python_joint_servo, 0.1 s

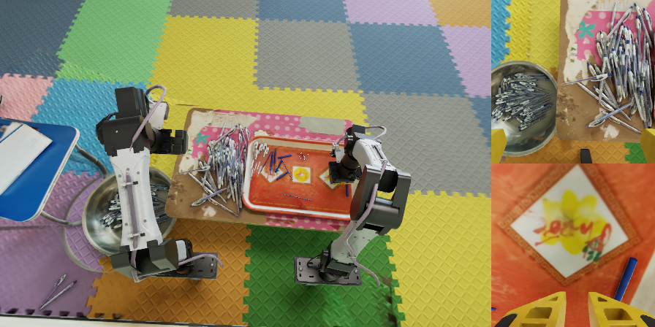R joints -10 103 68 -57 1 -14, 301 -284 49, -3 1 -100, 7 -100 -1, 14. L joints 13 76 98 -84 7 12, 274 274 317, 48 -1 -88, -1 -100 1, 94. Camera -132 35 984, 46 1 -89, 4 -100 1
right.servo_j([-0.178, 1.799, 1.181, -0.989, 0.011, -0.242])
right.gripper.move(0.014)
left.servo_j([0.234, 1.333, 1.707, -1.459, 0.131, 0.217])
left.gripper.move(0.094)

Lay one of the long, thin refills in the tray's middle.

right.servo_j([-0.071, 1.799, 1.231, -1.012, 0.004, -0.195])
right.gripper.move(0.013)
